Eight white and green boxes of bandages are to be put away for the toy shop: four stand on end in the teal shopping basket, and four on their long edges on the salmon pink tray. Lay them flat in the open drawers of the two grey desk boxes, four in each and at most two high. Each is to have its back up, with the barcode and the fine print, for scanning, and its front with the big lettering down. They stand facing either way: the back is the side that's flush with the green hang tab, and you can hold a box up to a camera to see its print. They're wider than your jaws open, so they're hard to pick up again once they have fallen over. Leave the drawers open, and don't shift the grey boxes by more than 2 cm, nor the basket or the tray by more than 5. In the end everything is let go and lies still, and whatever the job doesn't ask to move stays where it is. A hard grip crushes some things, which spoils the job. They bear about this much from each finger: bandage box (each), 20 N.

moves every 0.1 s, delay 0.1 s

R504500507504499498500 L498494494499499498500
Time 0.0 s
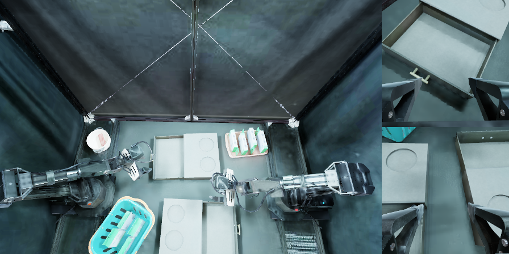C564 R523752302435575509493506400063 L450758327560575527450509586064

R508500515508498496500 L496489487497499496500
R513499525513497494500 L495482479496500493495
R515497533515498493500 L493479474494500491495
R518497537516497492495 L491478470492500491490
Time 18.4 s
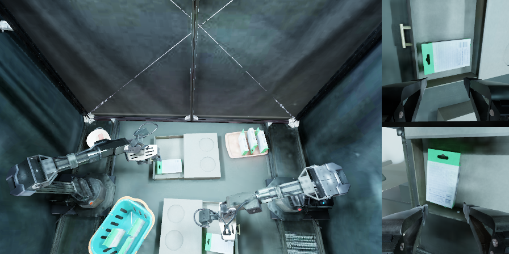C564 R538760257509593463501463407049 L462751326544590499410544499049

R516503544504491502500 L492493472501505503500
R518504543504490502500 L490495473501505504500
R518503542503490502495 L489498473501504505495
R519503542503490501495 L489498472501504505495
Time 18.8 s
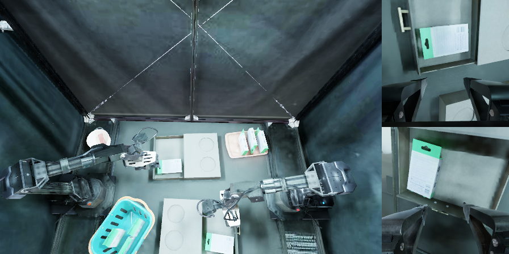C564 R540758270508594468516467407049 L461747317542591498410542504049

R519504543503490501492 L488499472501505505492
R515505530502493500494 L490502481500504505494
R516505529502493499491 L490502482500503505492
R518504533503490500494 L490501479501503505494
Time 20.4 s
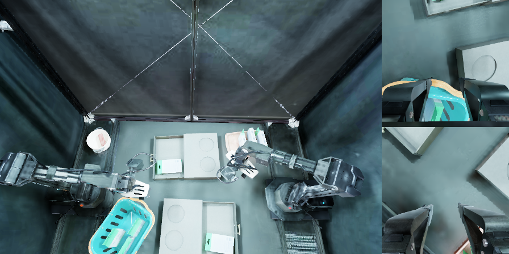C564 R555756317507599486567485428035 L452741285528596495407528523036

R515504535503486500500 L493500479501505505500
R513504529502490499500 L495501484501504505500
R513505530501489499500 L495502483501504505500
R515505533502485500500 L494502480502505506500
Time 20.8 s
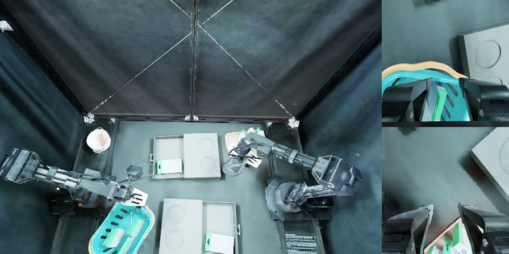C564 R558755327506599491579490439035 L450740278524597494407524528036

R513505525501490499500 L495502485502504504500
R513505525501490499500 L495502484501505504500
R513506528502486500500 L495503482501505505500
R514507533503483500500 L495503479501506506500
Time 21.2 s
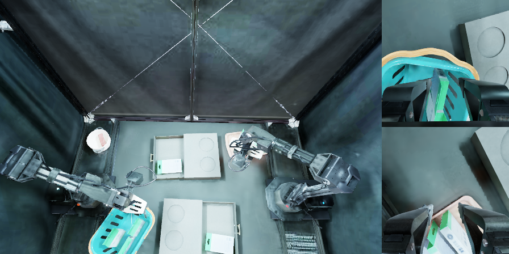C564 R562755336505600496589494454035 L448740272520598494408521533036

R515508534503484499500 L494504477501507507500
R514508531503483499500 L494505480501506506500
R515508529502483499500 L493506481501506506500
R513508526502482499500 L494506483501506506500
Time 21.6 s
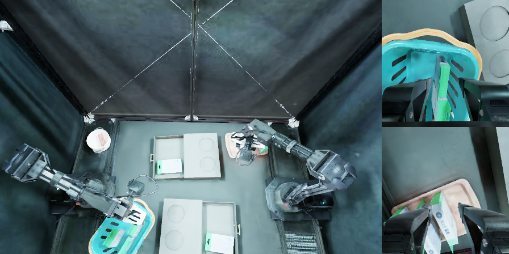C564 R565756347503600502597498476035 L446740264513599493410515541036

R512509523502484499500 L495506485501506506500
R510508515501490498500 L496505491501504505500
R509508512501491498500 L497505493501504505500
R509509511501490498500 L498506494501504504500
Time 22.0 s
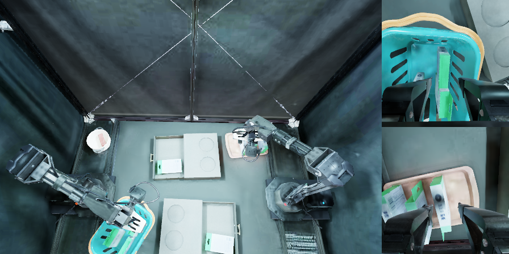C564 R568757353501600507600499494035 L445741260508599492412511546036

R509509511501490498500 L497506493501504504500
R508508507500494498500 L497505496501503503500
R508509505499496498500 L497504496501502503500
R507508506499496498500 L498505497501502503500
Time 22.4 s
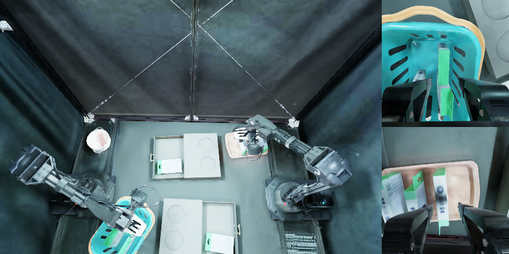C564 R569758357500600510600499506035 L444742257505600492413508549036

R508509506499495498500 L497506496501502503500
R507508505499497498500 L498504497501502502500
R507507505 L498504497
R507508504 L498505498
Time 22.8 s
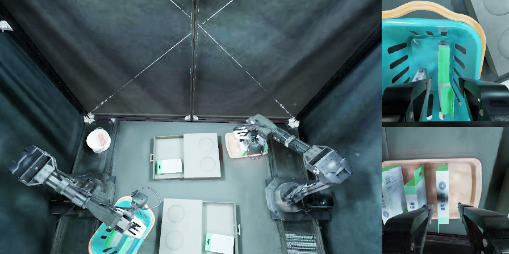C564 R570759358500599511599499511035 L444743256504600493414507551036

R507507503 L498505499
R507507501 L499504500
R506506500 L499503501
R506506500498500498500 L498503501
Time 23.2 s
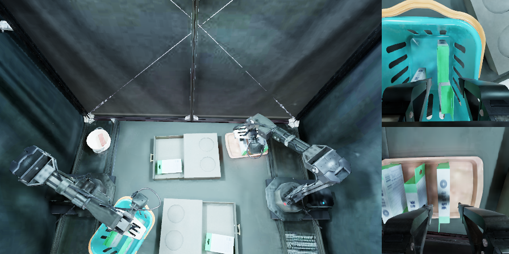C564 R570760359500599511599499511035 L444743256504600493414507551036

R506506500 L498503501
R506506500
R505505499
R503502499
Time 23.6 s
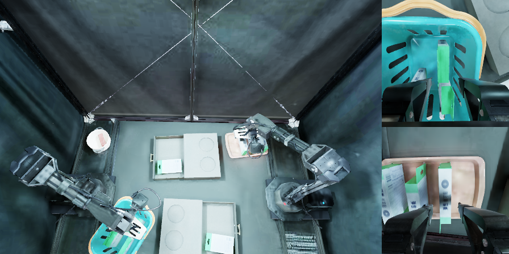C564 R571761360501599510599498512035 L444744256503600493414506551036

R502502499
R501501499
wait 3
R501506499 L500510501500500501500
R501512499 L499519501
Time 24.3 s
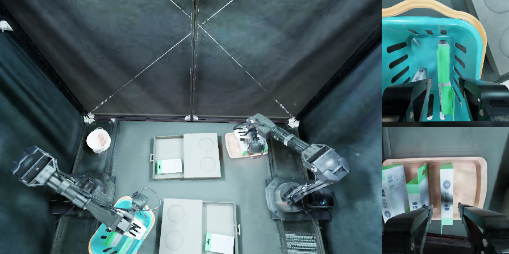C564 R571761359501600510599498512035 L443744256503600493414506551036

R501517499 L500526501500500501500
R500519499 L501530502
R500519498 L501531502500500501500
R501518498 L501529502
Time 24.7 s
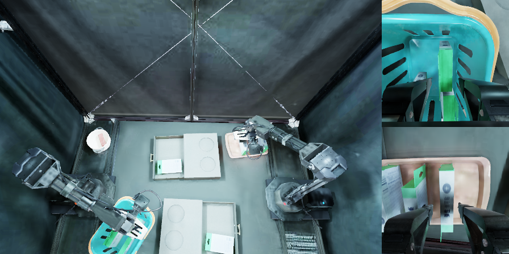C564 R571766360501600510599498512035 L443753256501600494415504552036

R501516498 L501525502
R500513499 L500521502
R500509499 L501515502
R501507498 L501510502
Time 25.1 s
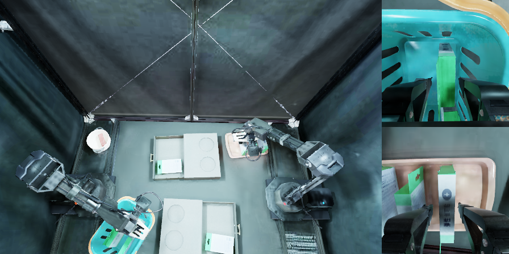C564 R571771360501600510599498512035 L443761256501600494415504552036

R500504498 L501505502
R500503498 L501503502
R500502498499500500495 L500502503500499501495
R501502497499500500495 L501501502500499500495
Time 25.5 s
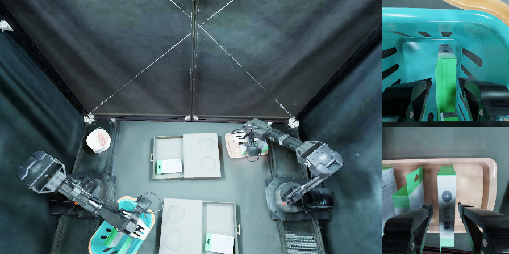C564 R571772360501600510599498512034 L443763255501600494415504552035

R500501498499500500490 L501500502500500500490
R500501498499500500490 L501500503500500500490
R500501499500500500490 L501500502500499500490
R500501499500500500490 L500500502500499500490
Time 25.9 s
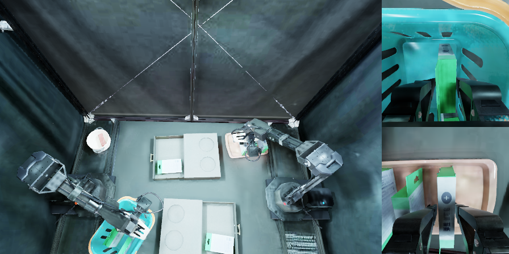C564 R571772359501600509599498512022 L443763256500600494415504552022

R501501500500500500490 L500499501500500500490
R501500500500500500491 L500499501500500500491
R501501499500500499492 L501499500500500500492
R501501499500500499495 L500500501500500500495
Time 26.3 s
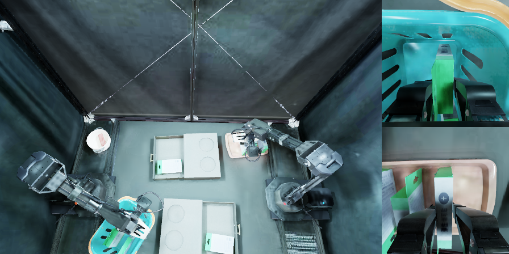C564 R571773359501600509599498512017 L443764256500600494415504552016

R500500499500500500495 L500500500500500500495
R501494499500500500505 L501489500500500500505
R500487500 L500478500
R500477500 L502462499
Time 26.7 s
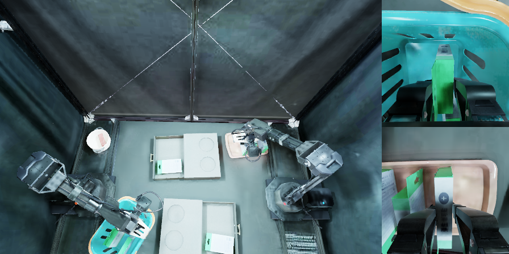C564 R572772359502600508599497512017 L442762257499600494415502552016

R498469503 L504451497
R496462506 L505443497
R496459506 L504440497
R496460506 L504441497
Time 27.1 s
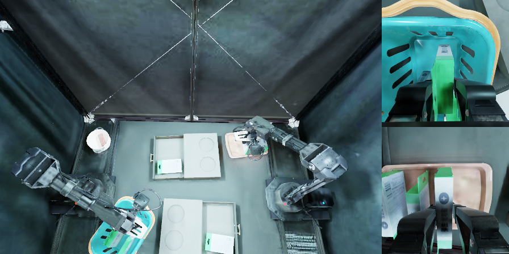C564 R572764357503600507599496512017 L442747257499600495415502552016

R496461505 L503442497
R496466506 L503451497
R497470506 L503458497
R497478506 L503473497
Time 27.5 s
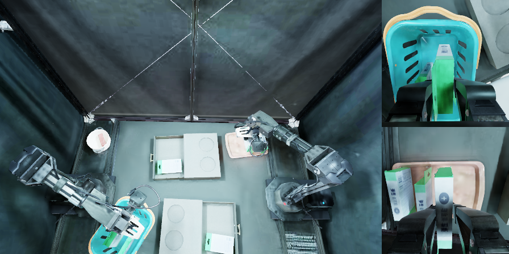C564 R572754358503600507599496512017 L443730257499600495415502552016

R497486505 L503485497
R496490506 L503492497
R496491505 L503494497
R496491505 L502496498
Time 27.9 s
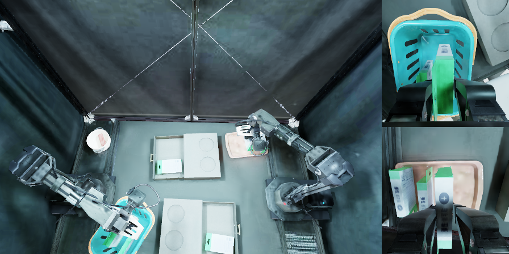C564 R572752358503600507599496512017 L443726256499600494415502552016

R496491505 L501498499
R497493504
R498495503
R500498502
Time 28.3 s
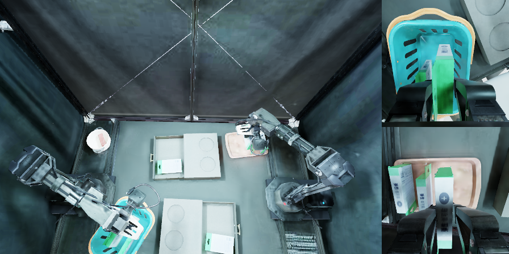C564 R571750359502600509599497512017 L443725256500600494415503552016

hold
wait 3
R496500491498503500500 L502498506501504499500
R493500483497506500500 L505497512501508498500
R489501471495510500500 L509495521501513496500
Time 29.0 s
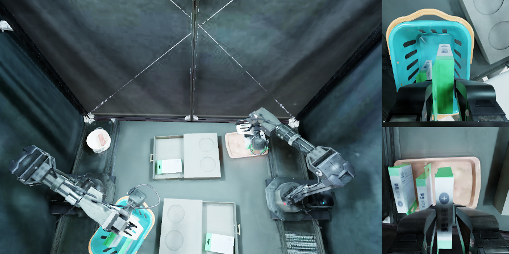C564 R571749359501600509600498508017 L443724257500600494417504556016

R486503461493511499500 L511493527501516495500
R485505455491512499500 L512494530502518495500
R485505454491513499500 L512496531502519495500
R490505467493508499500 L509499522502512497500
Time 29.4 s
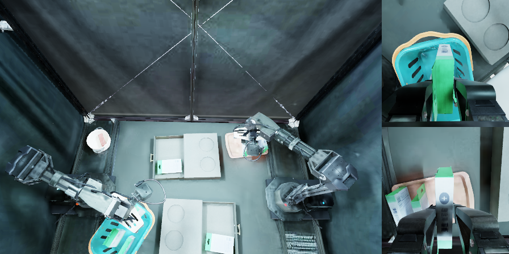C564 R566748348502600502600498492017 L447722266505600494432508573016

R490505467493508498500 L508500522502511496500
R490506462492511497500 L509501525503515496500
R491506468493508498500 L507502521502511497500
R490506466493508498500 L507504523503511498500
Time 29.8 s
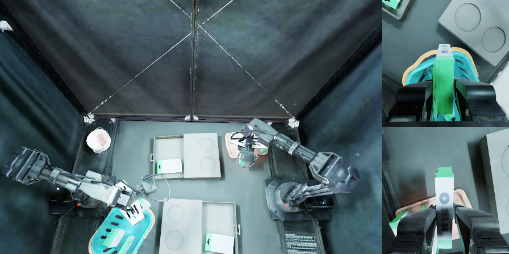C564 R562749338503600496598496479017 L450720274510599495447510584016

R490506461492511497500 L507505526504516497500
R491505467493507498500 L506505521503511498500
R491506466493507497500 L507505523503511498500
R490506462492511496500 L507506525504515497500
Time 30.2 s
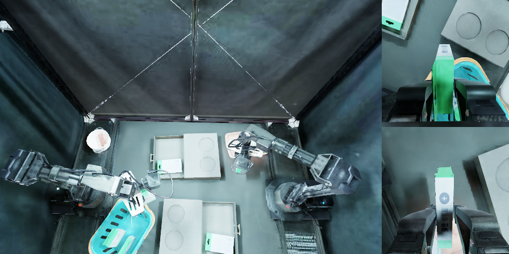C564 R558749329504599489594493467017 L453720282513599496463508593017

R492506467493507497500 L505506520503511498500
R491506465493507497500 L506506522503511498500
R490506462492511496500 L508508524504516497500
R492506468493508497500 L506507520503511498500
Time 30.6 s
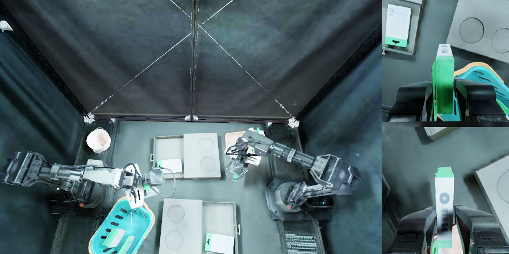C564 R555749320506598482589487456017 L455721290517599498482505598017

R491506466493507497500 L506508521503511498500
R490507462492510496500 L508509523504515497500
R492506468493507496500 L506509519503510498500
R492506465493508496500 L506511521503511498500
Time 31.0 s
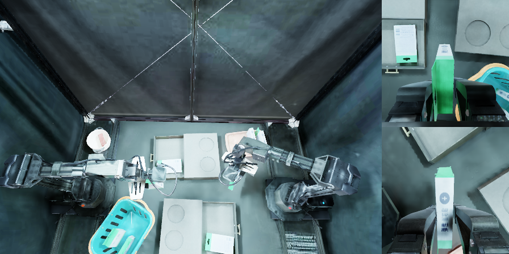C564 R551750310506597476582482446017 L458722298521598500499501600017

R491508462492511494500 L508512522504515497500
R493508468493507495500 L506511518503511498500
R492508466493507495500 L507514520504511498500
R490509463492510494500 L508516522505515498500
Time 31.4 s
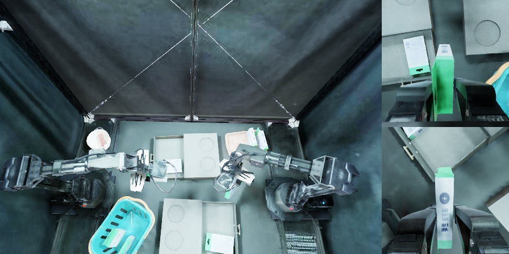C564 R547750301507595469575475439017 L461724306526597501516495599017

R493508468493507495500 L506515518503510499500
R493509466493507494500 L506516519503510499500
R491509462492511493500 L508518520505514498500
R494509469493508494500 L506516516503510499500
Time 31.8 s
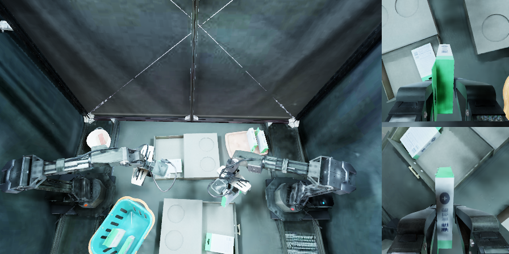C564 R544752291507592463565467432017 L464727313530595503533487594017

R494509466493507494500 L506517517504511498500
R492510463492510493500 L507520518505515498500
R494508468493507494500 L505517514503510498500
R494509466493507493500 L505518515504510498500
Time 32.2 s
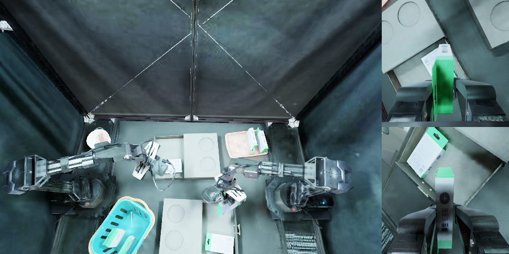C564 R540753281508589456555459427017 L467731320534594504548479585017

R492510463492510492500 L506522516505514497500
R495509470494507494500 L504519512503510499500
R494508469494507494500 L504519512504510498500
R492509466492509492500 L505523512506514497500
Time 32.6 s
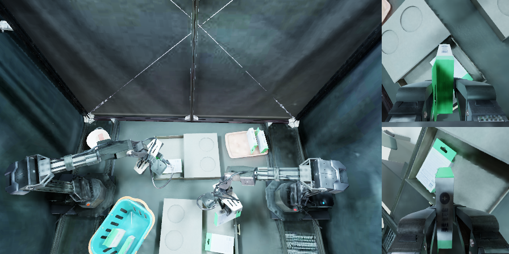C564 R537755272508586449544451425017 L469735326538592506560471574017

R491510461491511490500 L506526513508516496500
R490510460491511490500 L505527513508516496500
R489509463491511490500 L504528510508516497500
R489509465491511490500 L504528508508516497500
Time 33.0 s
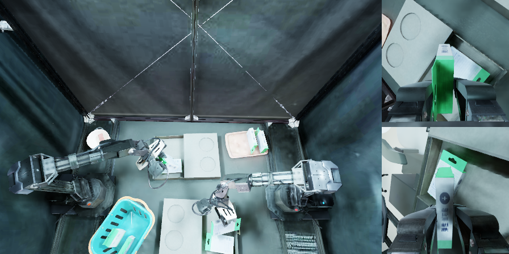C564 R534758261510580441527440424017 L472741331545589507573459554017

R490510467491511490500 L503527506508516497500
R492511469491511490500 L502527504509515497500
R494512473491510491500 L501526503509515496500
R496514477492509491500 L501525501509515496500
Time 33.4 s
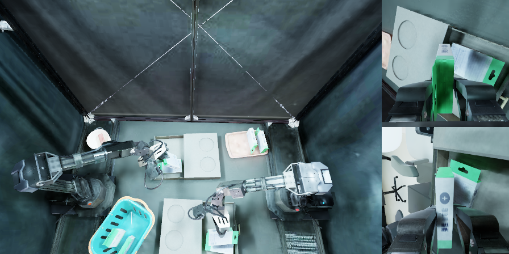C564 R531762252510572432508431428017 L475748333551586509581449528016

R499517481494506492500 L501524501508512497500
R501519484496504494500 L501524500507511497500
R504518486498502496500 L502524499504507498500
R505517489 L501523499502503500500
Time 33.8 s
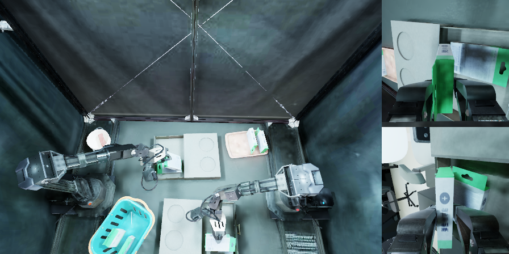C564 R529767247509568427497427432017 L477753334557581509581442504016

R506514490 L500520499
R506511493 L500516498
R507508494 L498513496
R507506495 L496511496
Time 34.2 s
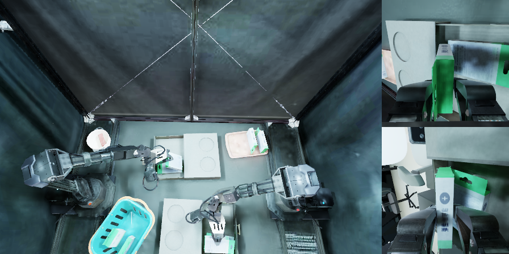C564 R529770245508567427496427432017 L479757335558581511581441501016

R508505495499499499534 L496508495498500501534
R508506495499499499534 L496508495498500501534
R507505495500499498522 L496508495497499501523
R505503496 L496508496497498502505
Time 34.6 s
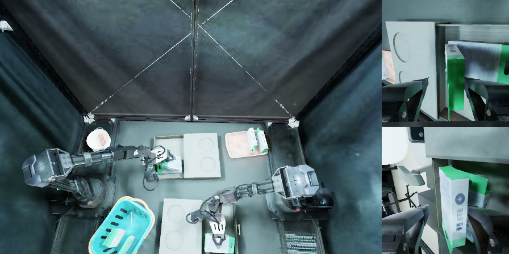C564 R530771245509567426496426433048 L479758335559580510581441501047

R503502498 L497506497
R502502500 L498504498
L499502498
R501501504502500500500 L496505498
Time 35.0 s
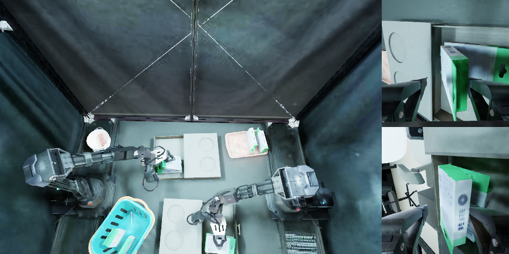C564 R531771244510567427496426432049 L478759335557581510582442503049

R500501507504500500500 L493508499500500501500
R500500511507500500500 L488512499500500502500
R498498514509500501500 L486514500500500503500
R497496515510500502500 L485514501500500504500
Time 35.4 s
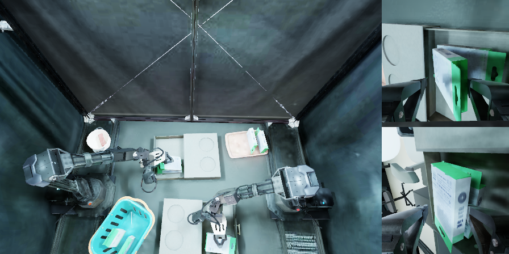C564 R532773247512571431495431428049 L475763333556582509583444503049

R496495516510500503500 L484514503500499504500
R494491515511500503500 L481511503500499505500
R494488514511500503500 L480507503500499506500
R493481511511499503500 L479499503500499507500
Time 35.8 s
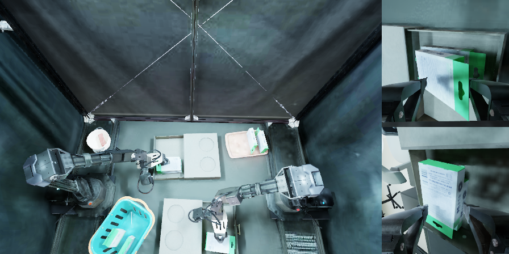C564 R533773252513579440493440420049 L470767333551585508586448503049

R493474509511499504500 L478492503501500507500
R494466507512499504500 L481478503501500510500
R494461506512499504500 L483468503501500513500
R494461505511499503500 L490459505502501512500
